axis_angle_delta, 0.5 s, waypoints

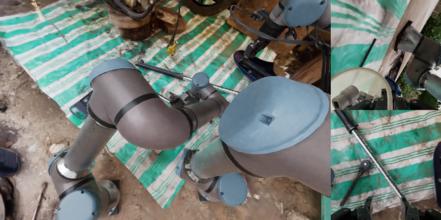R 519 -459 325, 0 0 -100, 44 -90 0, 48. L 332 1 106, -38 89 -24, -55 -1 84, 9. Camera 82 11 766, 41 -11 -91, -11 -99 7

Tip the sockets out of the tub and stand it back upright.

right position: 0.0 0.0 0.0; rotation: -0.55 -0.56 0.61 0.1; gripper: 4.8
left position: -0.2 -0.7 -0.1; rotation: 0.97 -0.25 0.00 10.8; gripper: 0.0
